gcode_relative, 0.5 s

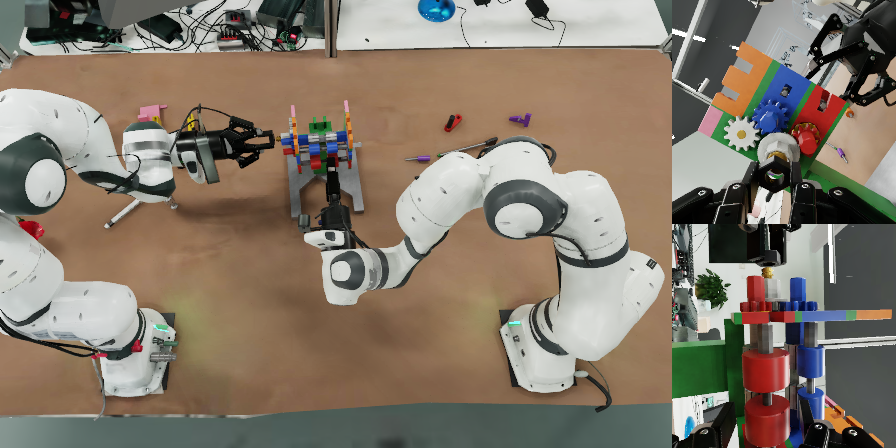R 389 13 233, 96 9 27, -27 -2 96, 56. L 450 171 255, 10 -100 0, -50 -5 -87, 26. Camera -177 3 1172, 39 0 -92, -1 -100 0

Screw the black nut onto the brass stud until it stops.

T1 G91 G1 X0.0 Y0.0 Z0.0 A0.0 B0.0 C0.0 S56.1
T2 G91 G1 X0.4 Y-5.4 Z-0.2 A0.0 B0.0 C0.0 S0.0
